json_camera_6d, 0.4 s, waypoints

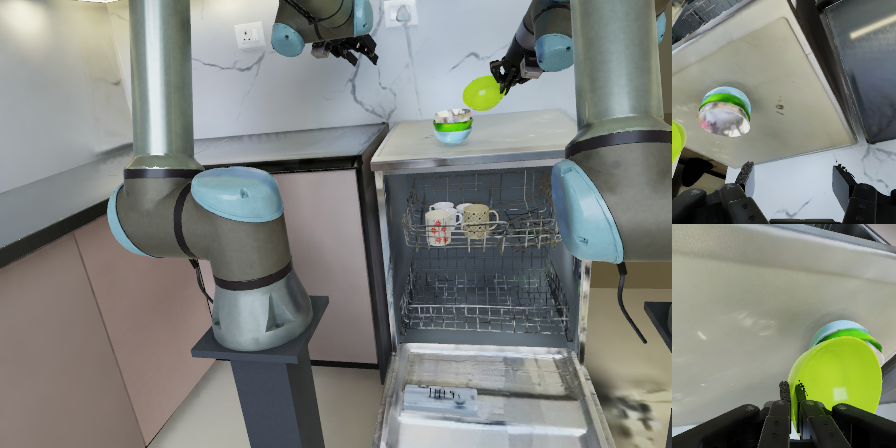R 441 -357 1240, -4 40 92, -100 -4 -3, 6. L 77 -439 1269, 60 33 73, -73 -15 67, 66. Camera -329, -12 -93 -34
{"right": {"position": [0.441, -0.357, 1.240], "rotation": [-0.029, 0.917, -0.398, -0.999, -0.044, -0.030], "gripper": 0.006}, "left": {"position": [0.077, -0.439, 1.269], "rotation": [-0.334, 0.930, -0.153, -0.729, -0.152, 0.667], "gripper": 0.066}}

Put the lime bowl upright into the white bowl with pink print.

{"right": {"position": [0.390, -0.371, 1.287], "rotation": [-0.519, 0.552, -0.653, -0.847, -0.438, 0.302], "gripper": 0.000}, "left": {"position": [0.077, -0.439, 1.269], "rotation": [-0.333, 0.930, -0.152, -0.729, -0.152, 0.667], "gripper": 0.066}}
